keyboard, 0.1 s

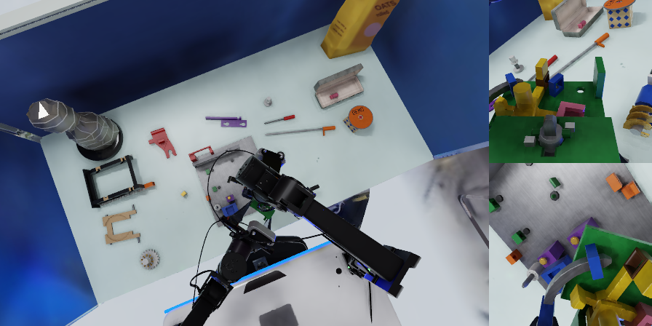R 20 785 47, -27 96 7, 90 28 -32, 7. L 41 818 -11, 46 32 83, 79 27 -55, 68. Camera 968, 0 99 15, 100 0 0

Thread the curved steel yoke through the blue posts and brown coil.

R> w1 k1 e2 x7 L> x41
